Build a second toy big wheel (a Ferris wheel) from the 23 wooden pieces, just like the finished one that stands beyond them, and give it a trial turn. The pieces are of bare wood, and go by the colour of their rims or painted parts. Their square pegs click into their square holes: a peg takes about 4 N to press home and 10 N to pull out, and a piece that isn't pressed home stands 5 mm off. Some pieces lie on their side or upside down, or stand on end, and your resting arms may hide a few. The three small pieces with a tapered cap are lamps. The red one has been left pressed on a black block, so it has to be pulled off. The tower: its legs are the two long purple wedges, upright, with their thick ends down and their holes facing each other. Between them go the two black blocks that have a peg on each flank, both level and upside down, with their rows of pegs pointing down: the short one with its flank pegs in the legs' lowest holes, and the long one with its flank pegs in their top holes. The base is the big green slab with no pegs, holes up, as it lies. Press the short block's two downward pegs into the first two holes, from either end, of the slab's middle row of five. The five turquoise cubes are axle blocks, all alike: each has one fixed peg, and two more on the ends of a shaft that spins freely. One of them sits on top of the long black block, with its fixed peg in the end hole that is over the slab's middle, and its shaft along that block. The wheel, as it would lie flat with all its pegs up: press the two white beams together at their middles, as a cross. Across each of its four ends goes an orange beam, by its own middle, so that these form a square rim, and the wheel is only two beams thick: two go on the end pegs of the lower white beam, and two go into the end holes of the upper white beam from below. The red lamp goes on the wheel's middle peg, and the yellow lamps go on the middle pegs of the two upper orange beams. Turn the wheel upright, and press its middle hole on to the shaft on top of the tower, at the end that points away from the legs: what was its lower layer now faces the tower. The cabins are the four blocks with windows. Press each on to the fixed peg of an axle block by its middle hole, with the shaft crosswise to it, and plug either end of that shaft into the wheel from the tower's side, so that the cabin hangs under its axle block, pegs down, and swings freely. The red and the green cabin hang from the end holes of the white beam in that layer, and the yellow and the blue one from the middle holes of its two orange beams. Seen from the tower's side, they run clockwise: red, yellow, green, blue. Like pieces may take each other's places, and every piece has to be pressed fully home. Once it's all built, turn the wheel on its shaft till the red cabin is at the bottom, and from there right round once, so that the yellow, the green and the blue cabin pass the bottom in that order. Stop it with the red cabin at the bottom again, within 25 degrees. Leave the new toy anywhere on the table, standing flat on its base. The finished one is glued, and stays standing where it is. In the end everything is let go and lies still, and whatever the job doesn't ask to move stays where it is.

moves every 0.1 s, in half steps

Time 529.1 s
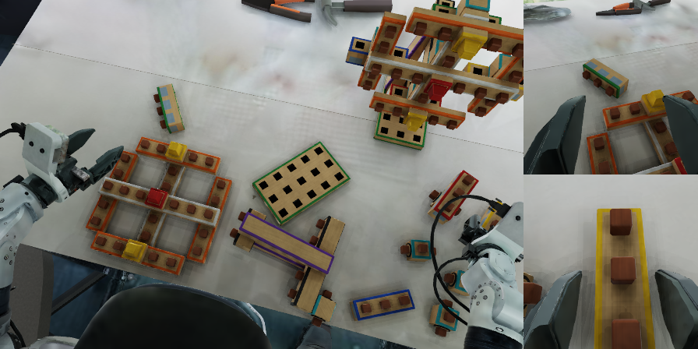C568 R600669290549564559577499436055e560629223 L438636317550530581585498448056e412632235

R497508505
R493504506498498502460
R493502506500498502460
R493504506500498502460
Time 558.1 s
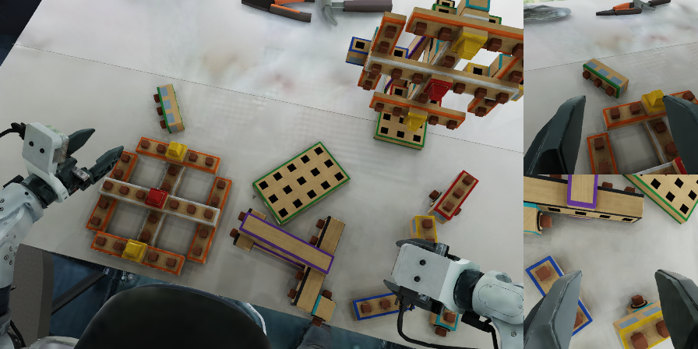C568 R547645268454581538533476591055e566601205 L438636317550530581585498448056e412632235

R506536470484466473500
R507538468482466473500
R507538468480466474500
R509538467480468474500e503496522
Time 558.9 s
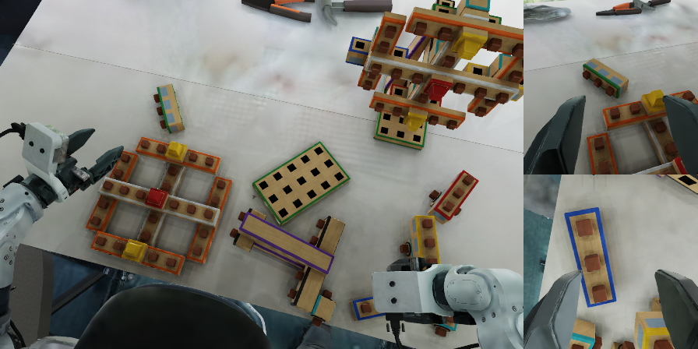C568 R550656260470595509497490599055e567599212 L438636317550530581585498448056e412632235

R504518483490488490500
R503514485492490492500
R502510489494488491500
R502512489494488491500
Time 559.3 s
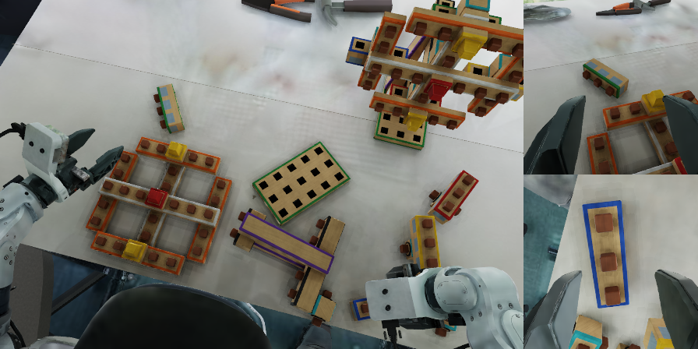C568 R550659257475597502490496599055e568600213 L438636317550530581585498448056e412632235

R504512489494488491500
R504512489494488491500
R502510491494488491500
R501504496497492495500
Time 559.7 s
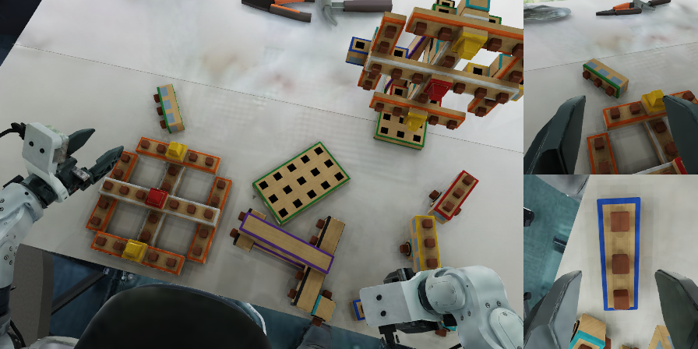C568 R551661255480598497483500599055e568602213 L438636317550530581585498448056e412632235

hold
hold
hold
R500514500500496498500
R498526500
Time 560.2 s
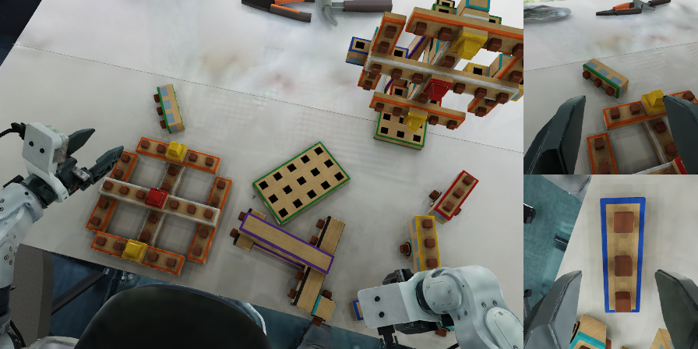C568 R550662255481598496482501598055e568603214 L438636317550530581585498448056e412632235

R498532500502496500500
R502526500
R502520500
R498518500
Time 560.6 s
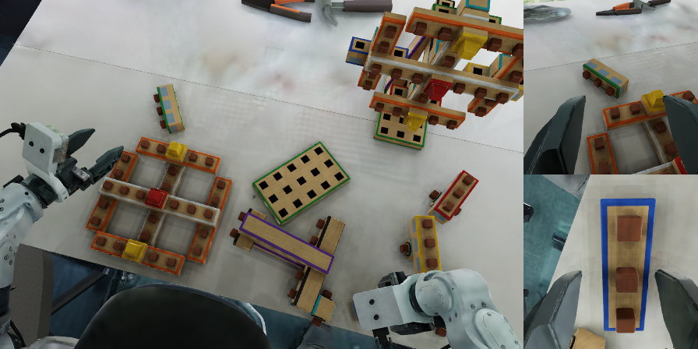C568 R550667255481598496481500598055e568607214 L438636317550530581585498448056e412632235

R498518500
R498518500
R498516502
R498514502
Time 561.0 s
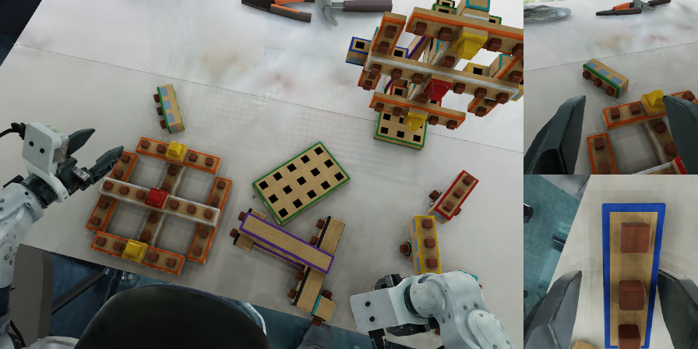C568 R549670254481598495480501598055e568609214 L438636317550530581585498448056e412632235

R501508504
R501502504
R499500504500498500460
R498500502500498500460
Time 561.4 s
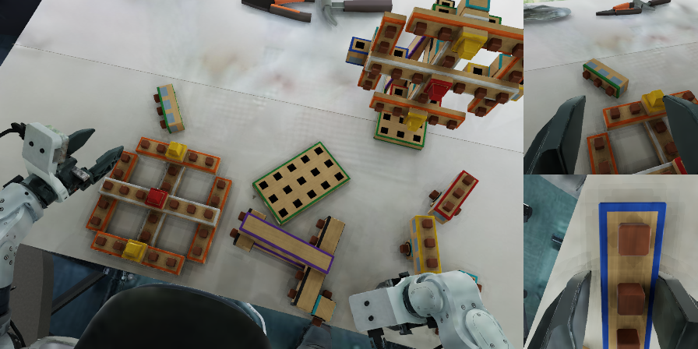C568 R549671255481598496480500598036e567610214 L438636317550530581585498448056e412632235

R500500502500500500460
R500500500500500500469
R500500500500500500469
R500500500500500500469
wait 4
R498476500502502502490
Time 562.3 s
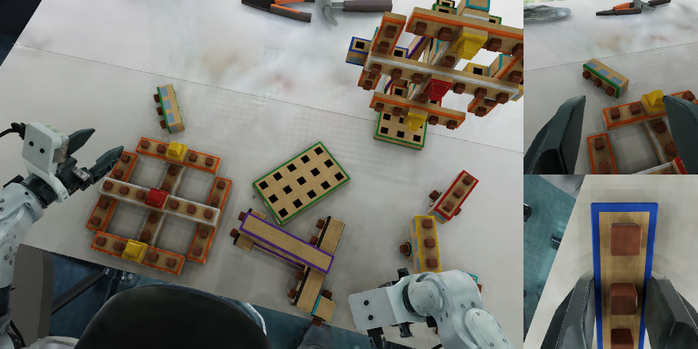C568 R550670255482598496480501598031e567609214 L438636317550530581585498448056e412632235

R497452503505504505490
R486450511515510513490
R478464521525516521490
R490470519529522518490
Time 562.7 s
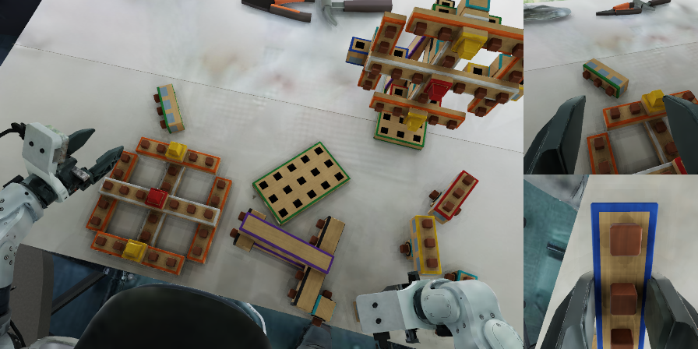C568 R550665254476597504489493599031e567602210 L438636317550530581585498448056e412632235

R506466517531528510490
R530460508526530498490
R544452515526528490490e485516434
R570446519525528476490
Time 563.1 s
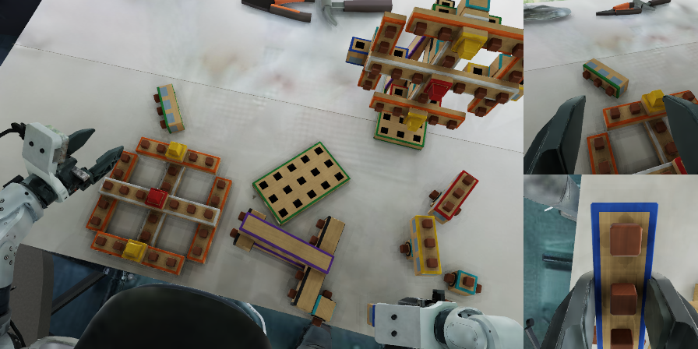C568 R555661251479596518509484598031e565597201 L438636317550530581585498448056e412632235

R582456498513526468490
R556474492505518478490
R555476488503518479490
R561478480501522477490
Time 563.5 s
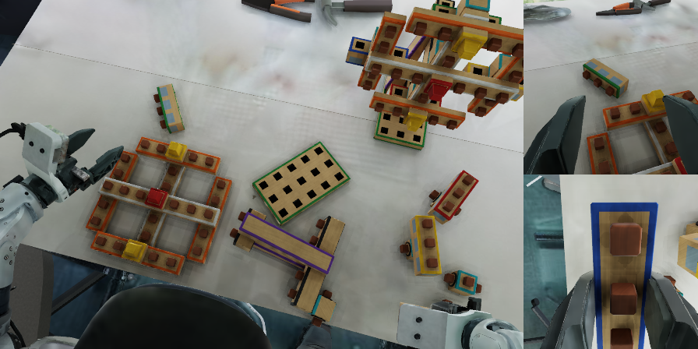C568 R566656249495597522519479596031e563599195 L438636317550530581585498448056e412632235

R553482482500520482490
R548482485502516483490
R544484486501516485490
R546486484501516485490
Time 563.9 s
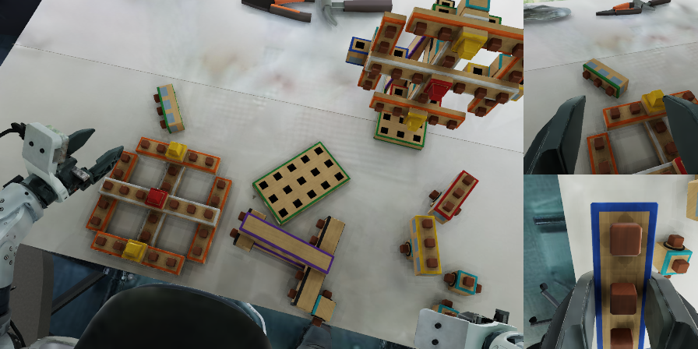C568 R572654246505597522525477594031e561600191 L438636317550530581585498448056e412632235

R538486487501514485490
R530490487500512490490
R523498491500508492490e496510493
R519506492501508494490e497512495
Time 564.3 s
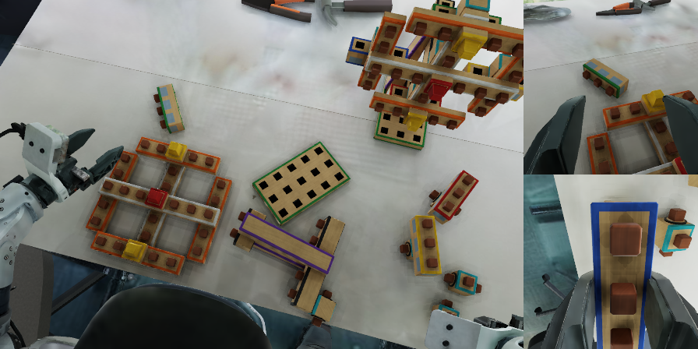C568 R577653244513597522529475592031e560600190 L438636317550530581585498448056e412632235

R517512492501508494490
R516512490499508496490
R517510492501506496490
R517510492501506496490
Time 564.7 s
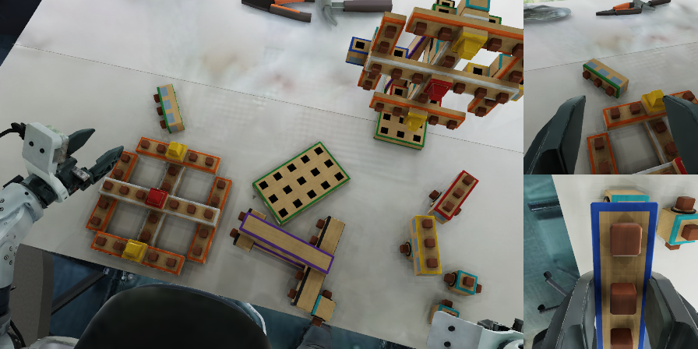C568 R579655243516596521532475591031e560601190 L438636317550530581585498448056e412632235

R513508493
R507504494
R505500497
R503500497
R503500497
R503500497
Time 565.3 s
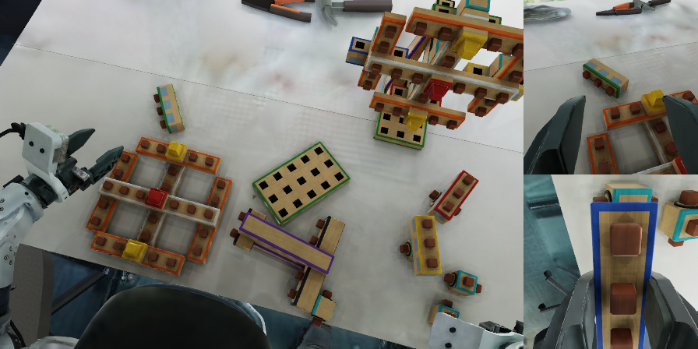C568 R580655243517596521532474591031e560601190 L438636317550530581585498448056e412632235

R503500497
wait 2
R488500513
R476502522
R468504523496500501490
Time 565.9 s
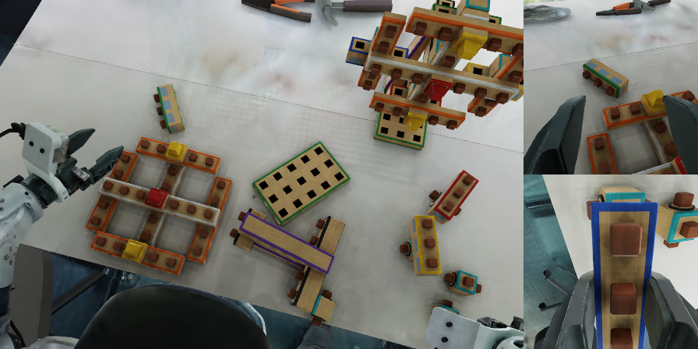C568 R579655245518596521533473591031e561601191 L438636317550530581585498448056e412632235

R469506519
R480504511
R483508506
R483508508
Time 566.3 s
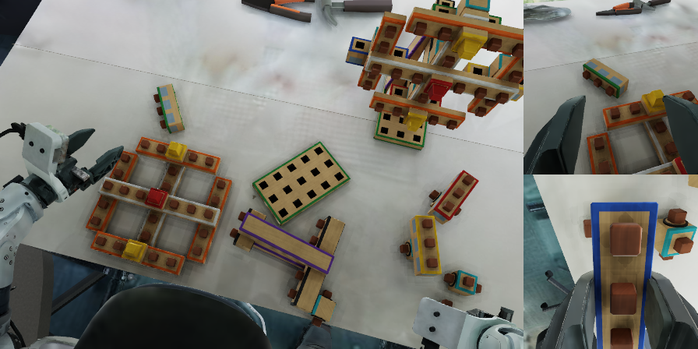C568 R576656247518596520534475591031e562600194 L438636317550530581585498448056e412632235

R482508510
R482508510
R481508508
R483508508
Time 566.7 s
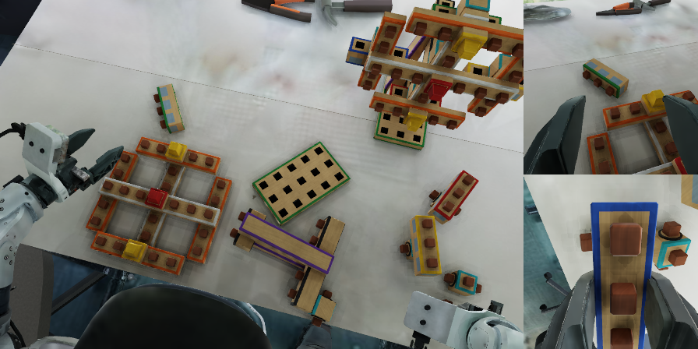C568 R574657249518596520534474591031e564600197 L438636317550530581585498448056e412632235

R487506505
R492504502
R494504499
R494502501
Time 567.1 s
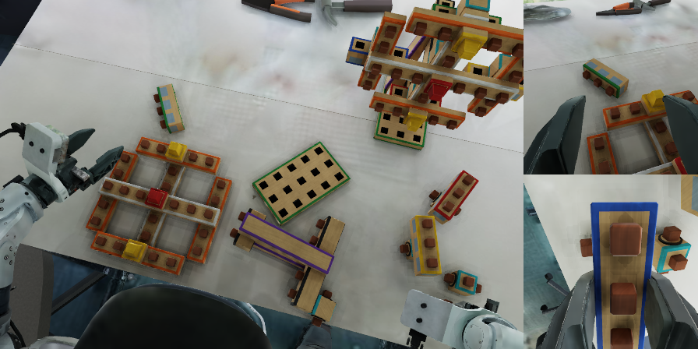C568 R573657249518596520534475591031e564599198 L438636317550530581585498448056e412632235

R494502499
R494500501
hold
hold
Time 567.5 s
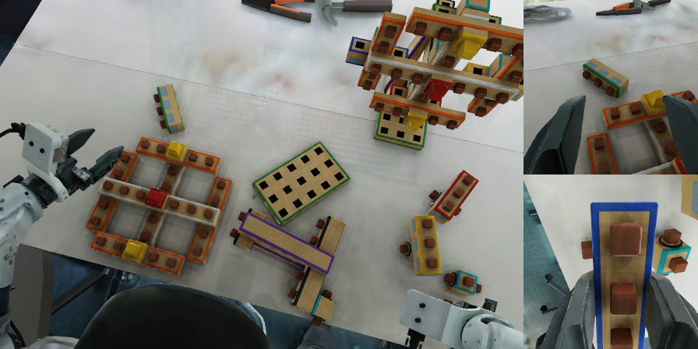C568 R573657249518596520534475591031e564599198 L438636317550530581585498448056e412632235

hold
hold
R500506500
R500512500
R502514500
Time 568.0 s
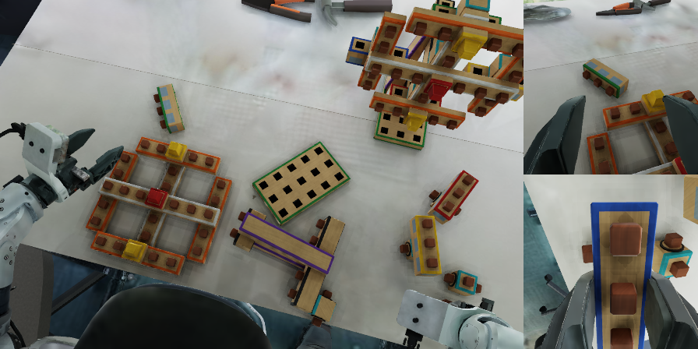C568 R572659250517596520533475591031e564599198 L438636317550530581585498448056e412632235

R504512499
R506506499
R508502500
R509502502
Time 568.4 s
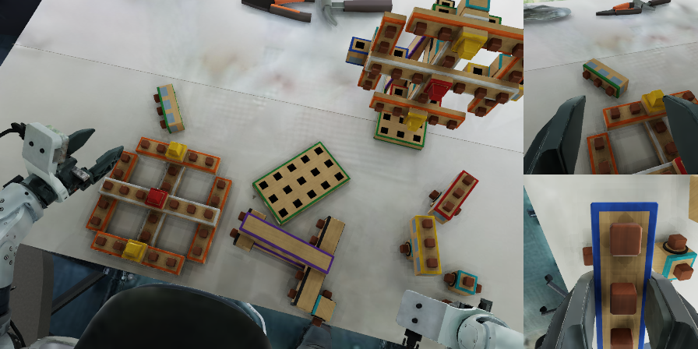C568 R572660250517596520533475591031e564599199 L438636317550530581585498448056e412632235

R511502504
R509502504
R507502503
R504502501495500513490
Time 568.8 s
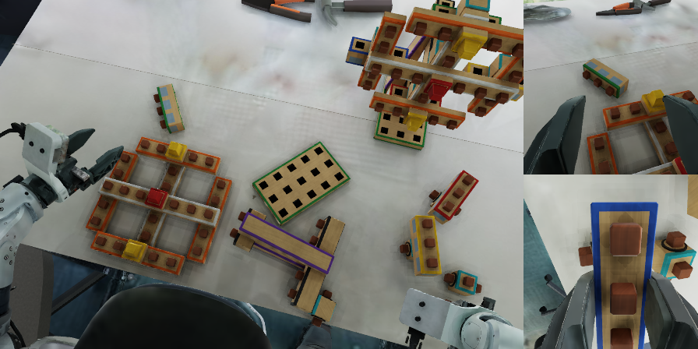C568 R574660250516597519533476591031e565599200 L438636317550530581585498448056e412632235

R504504501488500527490
R504502501483500536490
R503504497484502538490
R501506494482502541490
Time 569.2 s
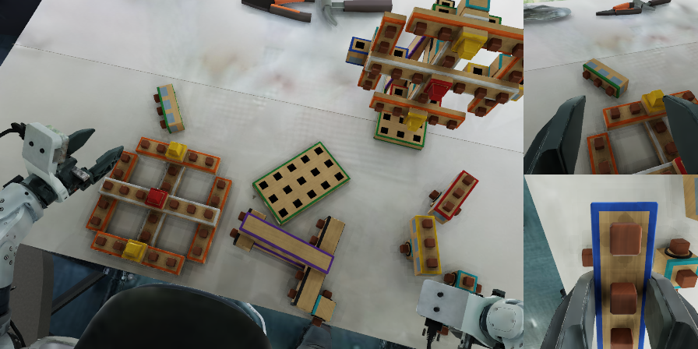C568 R574660251497599511536490593031e566599204 L438636317550530581585498448056e412632235

R501506494482502541490
R500506490488502527490
R498512482491502514490
R497510484493502506490
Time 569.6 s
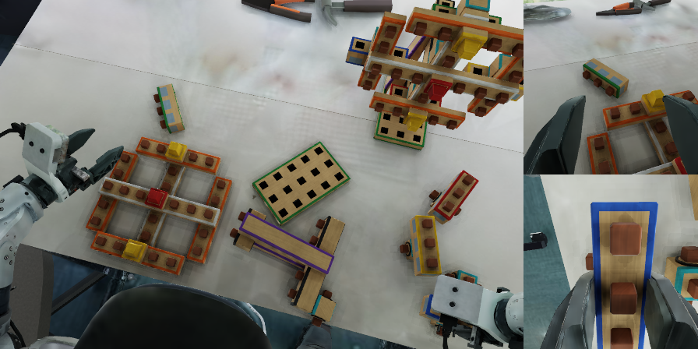C568 R574661251483598505537501593031e567599208 L438636317550530581585498448056e412632235

hold
hold
hold
hold
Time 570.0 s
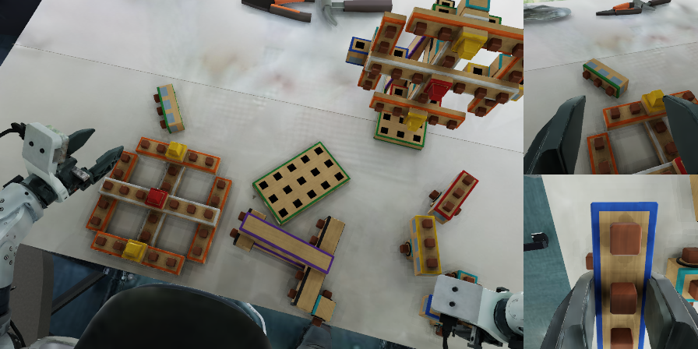C568 R574661250482598505537502593031e567599208 L438636317550530581585498448056e412632235

hold
hold
R502502498
R502506498
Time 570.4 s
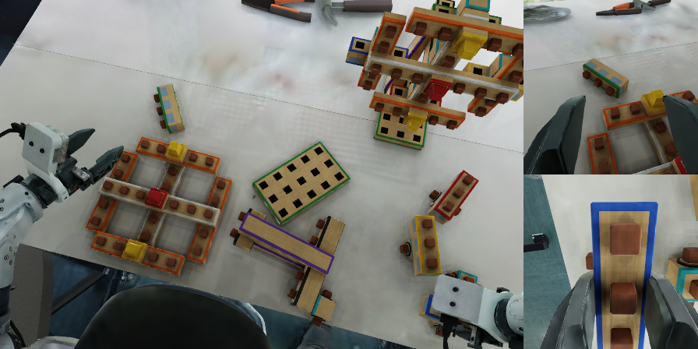C568 R574661250482598505537502593031e567599208 L438636317550530581585498448056e412632235

R501508496
R501512494
R500514492498502498490
R500518490496502499490
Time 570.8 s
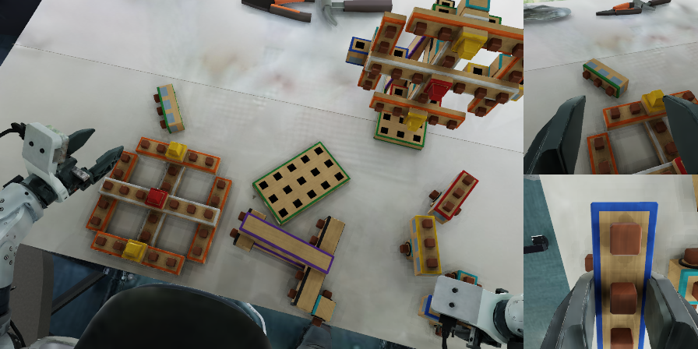C568 R574662250481598506538502593031e567600208 L438636317550530581585498448056e412632235

R500514492
R502512491
R501506496
R500502500502500500490
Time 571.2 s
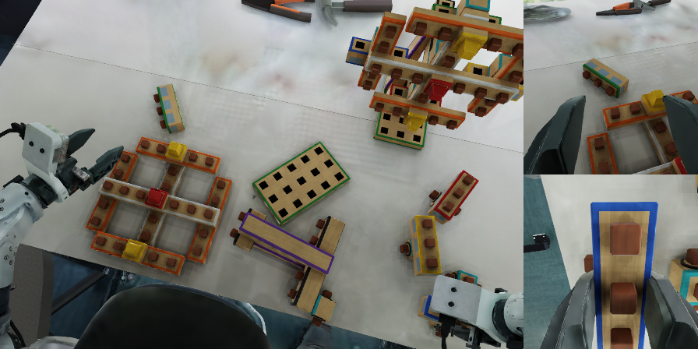C568 R574662250482598504538503593031e567600208 L438636317550530581585498448056e412632235

hold
hold
hold
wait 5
R502502500500500500525
